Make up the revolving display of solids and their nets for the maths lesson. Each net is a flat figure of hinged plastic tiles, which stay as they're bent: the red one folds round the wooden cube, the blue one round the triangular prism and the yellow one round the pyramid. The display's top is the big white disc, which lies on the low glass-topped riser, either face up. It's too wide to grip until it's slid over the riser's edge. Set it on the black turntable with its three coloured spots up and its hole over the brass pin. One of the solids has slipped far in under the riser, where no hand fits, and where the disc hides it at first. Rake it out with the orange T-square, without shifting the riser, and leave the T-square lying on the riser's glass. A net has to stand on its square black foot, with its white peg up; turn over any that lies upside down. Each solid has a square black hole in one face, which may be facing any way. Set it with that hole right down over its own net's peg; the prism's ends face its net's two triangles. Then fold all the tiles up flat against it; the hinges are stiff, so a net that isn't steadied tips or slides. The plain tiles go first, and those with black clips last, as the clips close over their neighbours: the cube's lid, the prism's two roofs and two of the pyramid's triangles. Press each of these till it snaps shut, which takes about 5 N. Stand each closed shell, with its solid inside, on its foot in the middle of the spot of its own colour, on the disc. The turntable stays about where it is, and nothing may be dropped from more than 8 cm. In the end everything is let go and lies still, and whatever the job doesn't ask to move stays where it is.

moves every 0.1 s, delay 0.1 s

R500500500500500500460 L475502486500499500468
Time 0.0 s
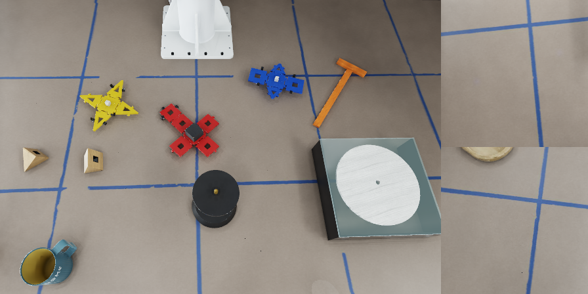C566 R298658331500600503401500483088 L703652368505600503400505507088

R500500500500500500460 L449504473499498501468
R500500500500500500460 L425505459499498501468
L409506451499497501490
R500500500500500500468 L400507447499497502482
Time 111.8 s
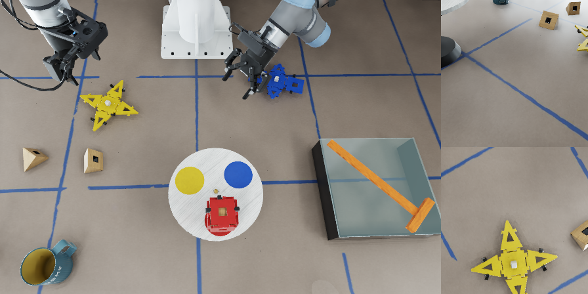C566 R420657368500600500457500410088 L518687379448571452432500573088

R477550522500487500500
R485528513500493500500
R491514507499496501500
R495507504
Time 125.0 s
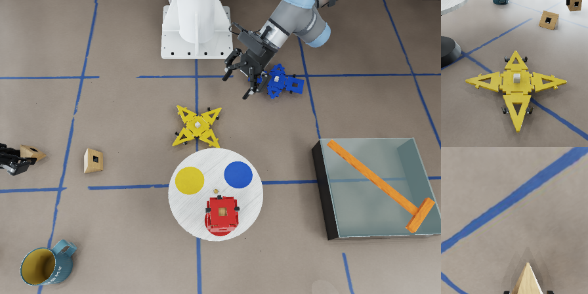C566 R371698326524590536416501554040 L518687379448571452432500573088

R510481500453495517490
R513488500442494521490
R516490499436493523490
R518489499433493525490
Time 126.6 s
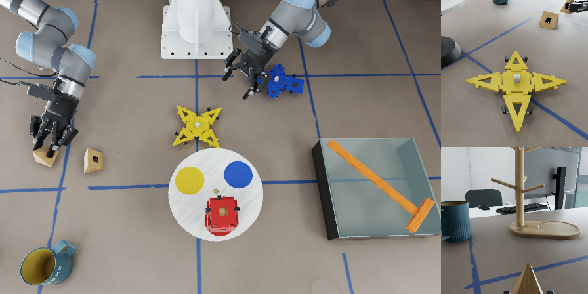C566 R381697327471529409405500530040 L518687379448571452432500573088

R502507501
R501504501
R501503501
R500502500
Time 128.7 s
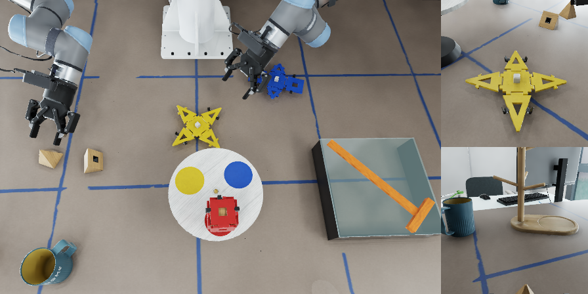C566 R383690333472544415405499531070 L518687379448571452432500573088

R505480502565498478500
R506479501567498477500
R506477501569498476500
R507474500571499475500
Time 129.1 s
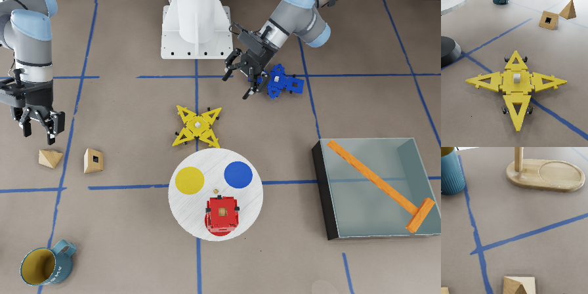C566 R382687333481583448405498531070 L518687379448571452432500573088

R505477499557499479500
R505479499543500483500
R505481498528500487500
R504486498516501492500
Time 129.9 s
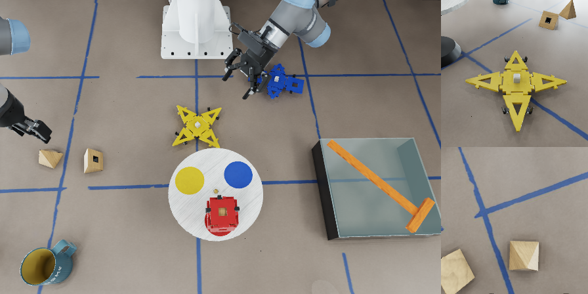C566 R384681333500600500404500529070 L518687379448571452432500573088

hold
hold
hold
hold
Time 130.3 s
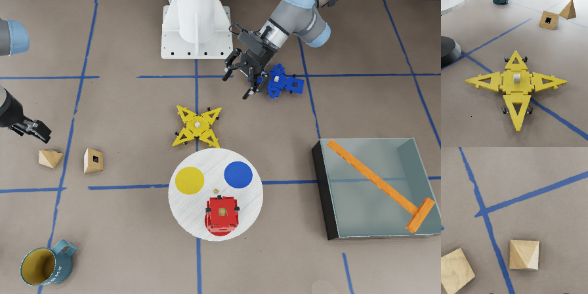C566 R384681333500600501404500529070 L518687379448571452432500573088

R498513494499501501500
R496526489499502500500
R494538485499503500500
R494545483500503500500
R495548487
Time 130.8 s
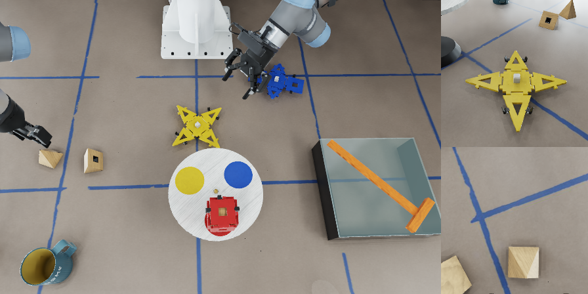C566 R383686331500600500405500531070 L518687379448571452432500573088

R497548491
R499543495
R500537497
R501526499
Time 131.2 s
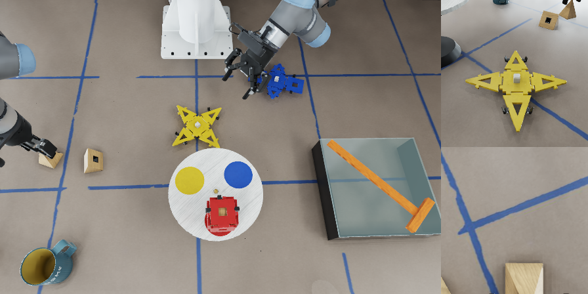C566 R382697328500600500405499532070 L518687379448571452432500573088

R501516500
R501509500
R501504500
R501502500
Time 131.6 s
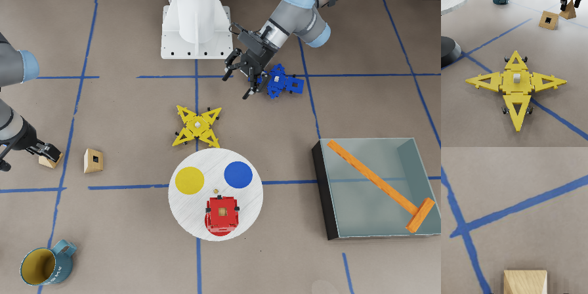C566 R382702328500600500405499532070 L518687379448571452432500573088

hold
hold
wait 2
R500500500500500500460
R500500500500500500460
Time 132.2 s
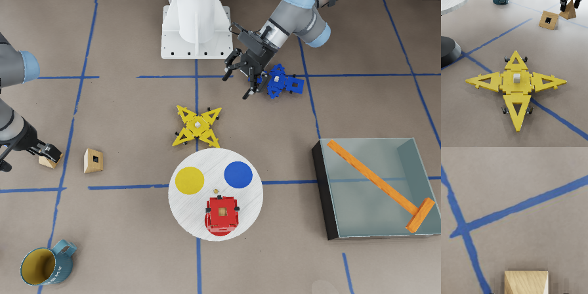C566 R382702328500600500405500532070 L518687379448571452432500573088

R500500500500500500460
hold
R500500500500500500460
R500500500500500500461
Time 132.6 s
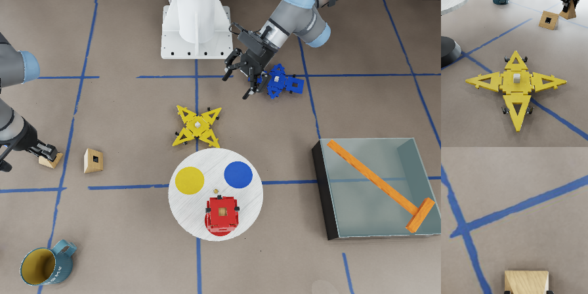C566 R382702328500600500405500532038 L518687379448571452432500573088

R501485501500500500463
R501471501500500500463
R516455504500503500463
R528444507500505500490
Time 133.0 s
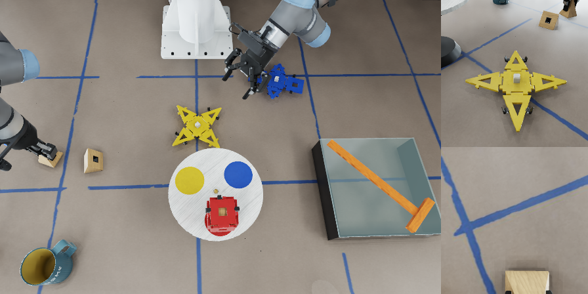C566 R383700328500600501405500532037 L518687379448571452432500573088

R550441513500508500490
R569441517500510500490
R580452519499511500490
R586463522499512500490
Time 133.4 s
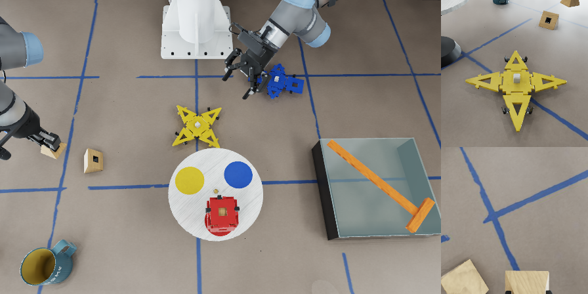C566 R393686330500600501407500538037 L518687379448571452432500573088

R591476523500513500490
R596485524500513500490
R600492525500513500490
R602495526500513500490
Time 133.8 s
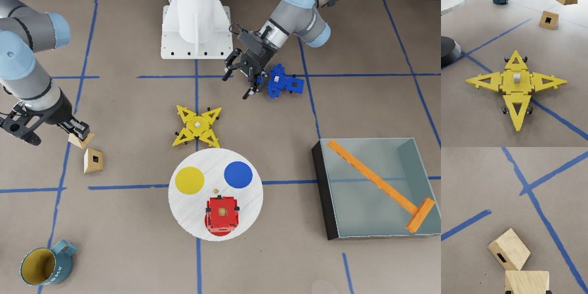C566 R415680336500600501412500547037 L518687379448571452432500573088

R603497526500513500490
R603499526500513500490
R603499526500513500490
R604499526500513500490
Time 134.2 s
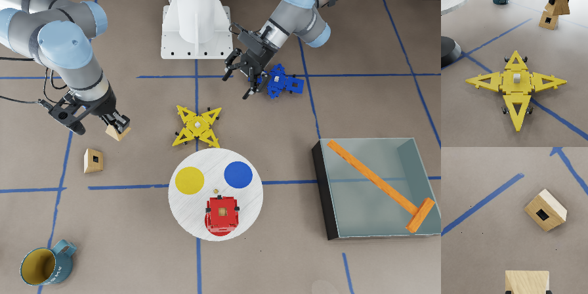C566 R440679342500600501417500556037 L518687379448571452432500573088

R600500526500513500490
R597501525500513500490
R600506526500513500490
R605511527500513500490
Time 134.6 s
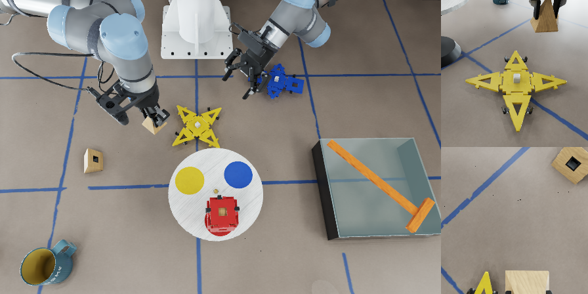C566 R464679348500600501424500565037 L518687379448571452432500573088

R591519523500511500490
R575526519500508500490
R550522513499505500490
R530516508499503500490
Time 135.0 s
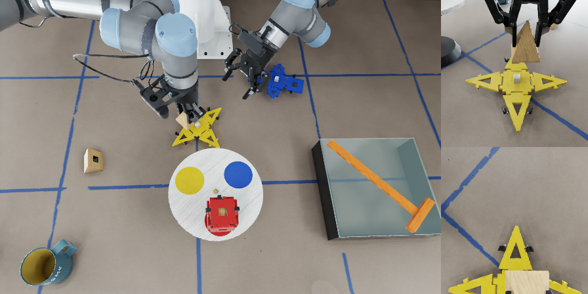C566 R486683353500600501430499572037 L518687379448571452432500573088

R516510504
R508505502
R504502500
R502501500
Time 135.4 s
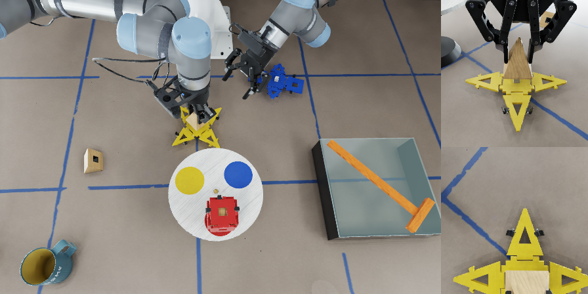C566 R491686355500600500432500573037 L518687379448571452432500573088

hold
hold
hold
hold
R498503499 L500500500500500500460
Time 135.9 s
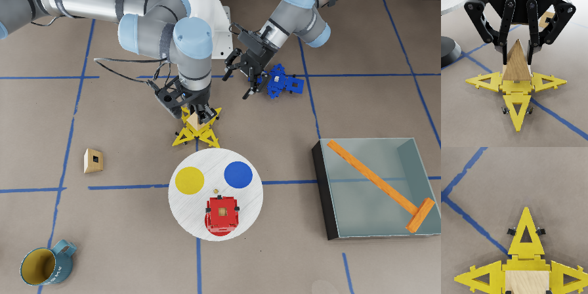C566 R492687355500600500432500573037 L518687379448571452432500573088

R497506499 L500500500500500500460
R497510499 L500500500500500500460
R497514499
R496517500 L500500500500500500460
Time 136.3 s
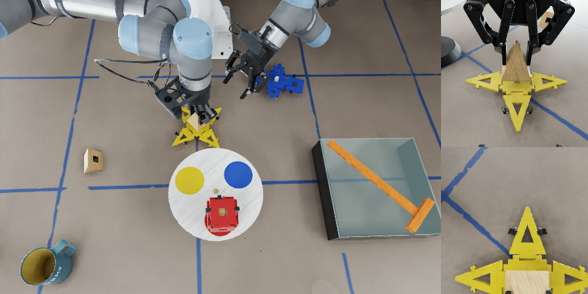C566 R492687355500600500432500573037 L518687379448571452432500573067

R497518500 L500500500500500500460
R497517500 L500500500500500500460
R497516500 L500500500500500500460
R497512500 L500500500500500500464
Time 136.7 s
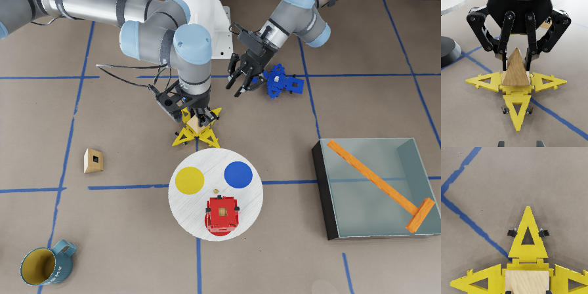C566 R492691355500600500432500573037 L518687379448571452432500573029

R497509501 L500500500500500500479
R497506500 L500500500500500500491
R497504500 L500500500500500500493
R497503500
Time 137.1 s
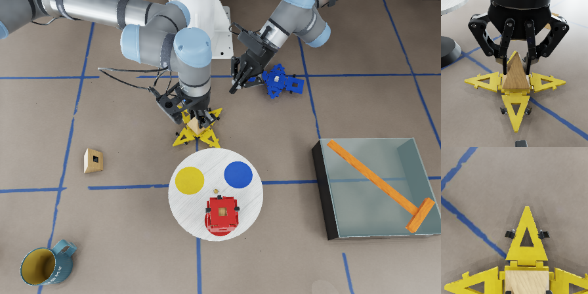C566 R492693355500600500432500573037 L518687379448571452432500573001

R498501500
hold
hold
R500500500
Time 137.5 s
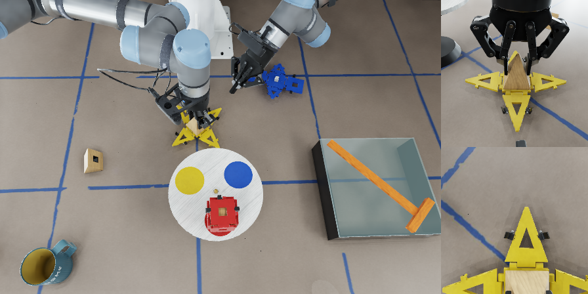C566 R491694355500600500432500573037 L518687379448571452432500573001

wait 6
R501501500
hold
hold
hold
hold
hold
L497516497
L493531494
L490545491
L488554489
L490548490
L492539492
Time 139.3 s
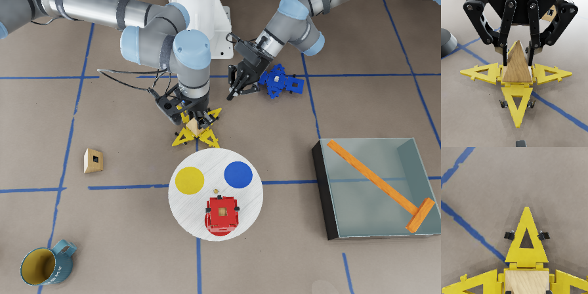C566 R491694355500600500432500573037 L516696377448571452432500573001

L491526491
L489515489
L485508486
L482504483
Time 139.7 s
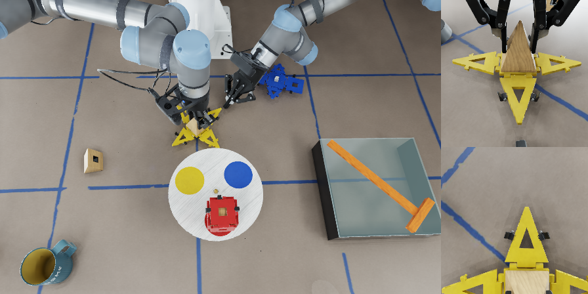C566 R491694355500600500432500573037 L514704375448571452432500573001

L484493485
L488484488
L489476488
L487469488
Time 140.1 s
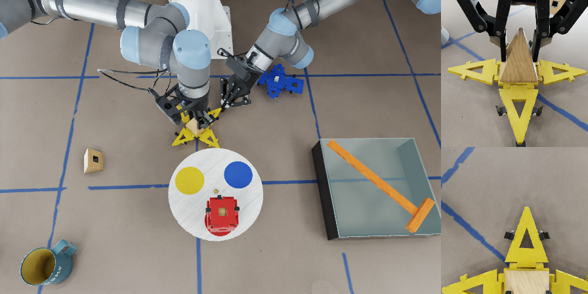C566 R491694355500600500432500573037 L510703372448571452432500573001

L483468485
L481471482
L479474481
L478476479
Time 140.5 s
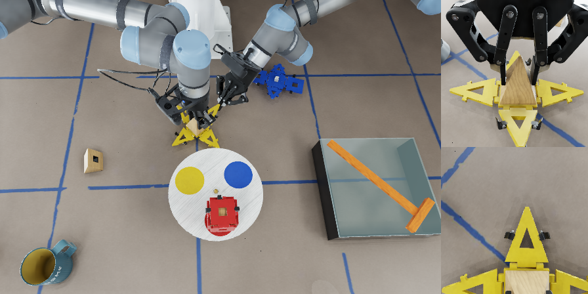C566 R491694355500600500432500573037 L507696368448571452432500573001

L478481479
L477484479
L482489484
L488494488
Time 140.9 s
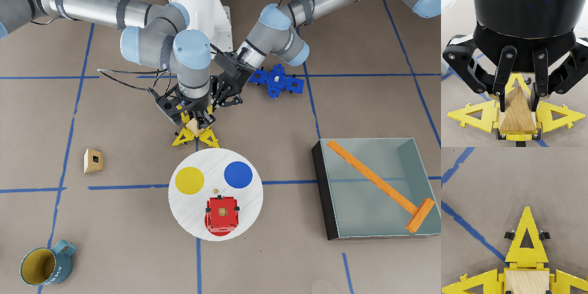C566 R491694355500600500432500573037 L501691364448571452432500573001

L494497493
L497499496
L499499498
hold
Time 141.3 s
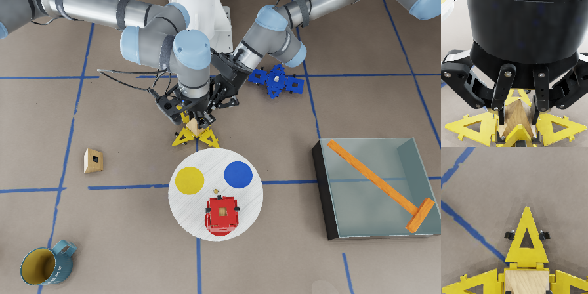C566 R491694355500600500432500573037 L499690362448571452432500573001

L501504500500500500540
L503509502500500500540
L505514504500500500540
L507516506500500500540
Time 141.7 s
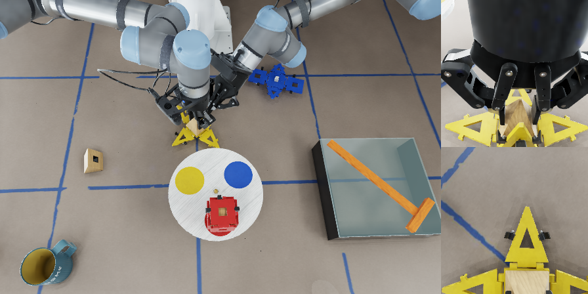C566 R491694355500600500432500573037 L499691361448571452432500573008

L505525506500500500540
L503532504500500500540
L500537501500500500540
L496538498500500500540
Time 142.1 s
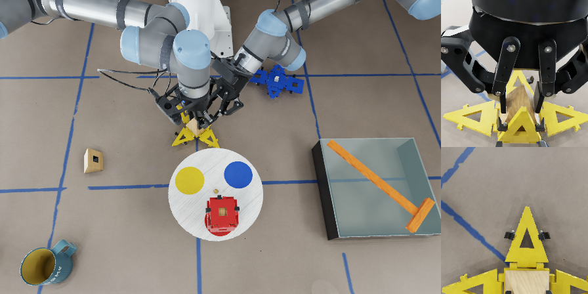C566 R491694355500600500432500573037 L501696362448571452432500573046

L495533497500500500536
L495526497500500500521
L493517496500500500509
L492511495500500500507
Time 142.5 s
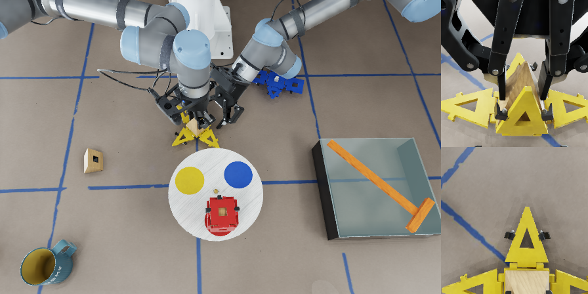C566 R491694355500600500432500573037 L500704361448571452432500573084

L488506492
L486503489
L486500488
L487497488
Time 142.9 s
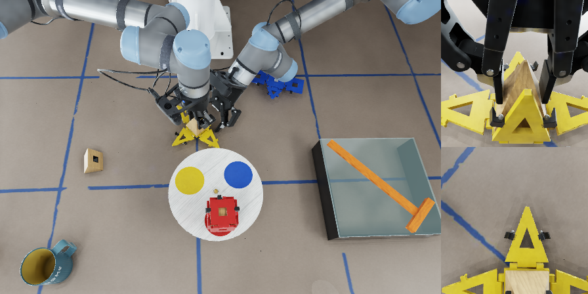C566 R491694355500600500432500573037 L497706359448571452432500573088

L489493490499500502500
L492490492497500503500
L494488494496500504500
L494485495495500506500
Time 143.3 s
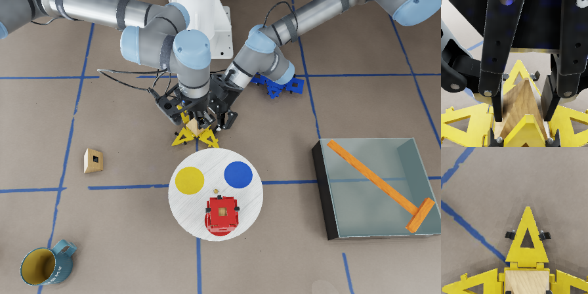C566 R491694354500600500432500573037 L495706357448570452432500573088

L493481495494500507500
L492479495494500507500
R500501503 L493482497495500506500
R501501503 L494486498496500505500
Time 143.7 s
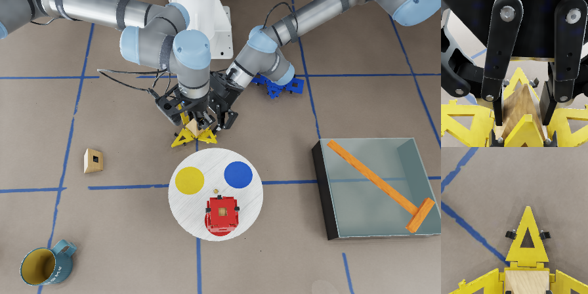C566 R491694354500600499432500573037 L494703356445566449432501573088

R501500503 L496491499498500503500
R501500502 L497495500
R500500502 L498497501
L498498501
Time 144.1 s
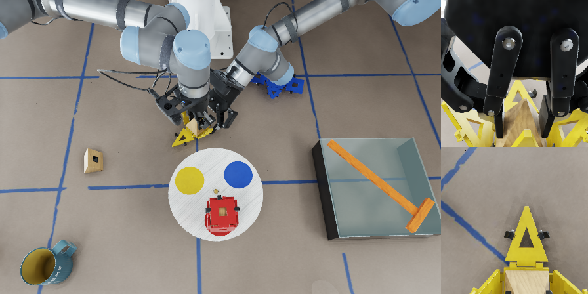C566 R491694354500600500432500573037 L493701355443563447432500573088

L498498501
L498499501
hold
hold
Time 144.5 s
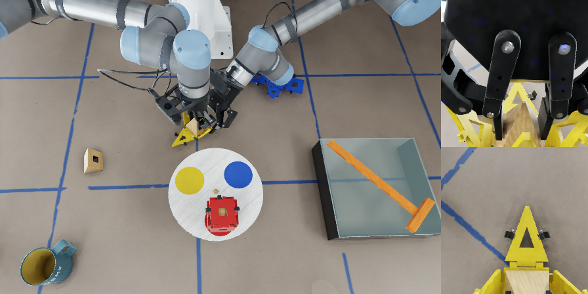C566 R491694354500600500432500573037 L493700355443563447432500573088

hold
hold
hold
hold
R500500501501500500514
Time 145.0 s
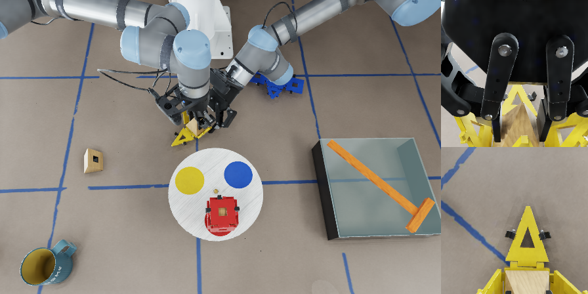C566 R491694354500600500432500573037 L492700355443563447432500573088

R500500501501500500509
R500500501501500500509
R500500500500500500509
R500490499500500500506
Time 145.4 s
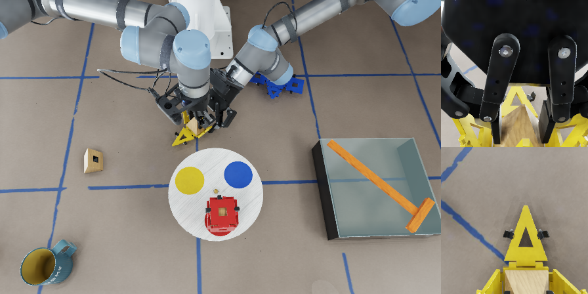C566 R491694355500600501432500573043 L492700355443563447432500574088

R500479498
R500469497
R499462496
R495460492506500493500
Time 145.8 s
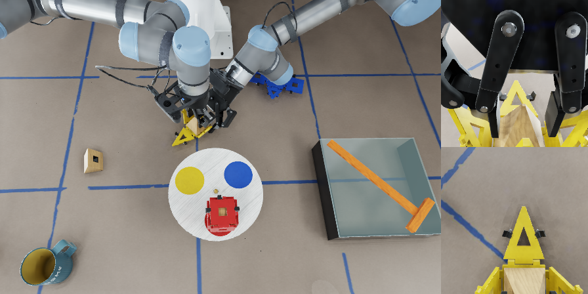C566 R491691355500600501432499573046 L492700355443563447432500574088

R490459488512500486500
R481461480522500475500
R472463473530500467500
R476472477526500472500
